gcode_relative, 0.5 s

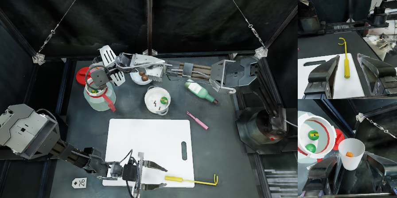R 231 211 188, 32 77 -56, 54 34 77, 44. L -182 -37 89, -13 -99 -9, -99 14 -1, 36. Camera -223 11 811, 44 0 -90, -3 -100 -1

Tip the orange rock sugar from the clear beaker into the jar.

T1 G91 G1 X-7.4 Y2.9 Z-3.9 A-6.7 B-19.3 C1.2 S0.0
T2 G91 G1 X0.0 Y0.0 Z0.0 A0.0 B0.0 C0.0 S36.5
